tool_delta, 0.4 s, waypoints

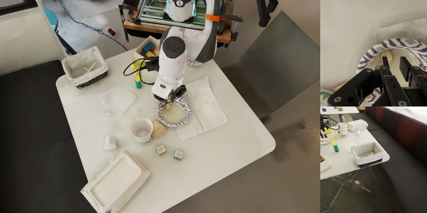R 38 831 453, -1 100 2, 97 0 23, 25. Camera 890, 0 89 45, 100 0 0

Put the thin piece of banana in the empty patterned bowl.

R487495531500498499501
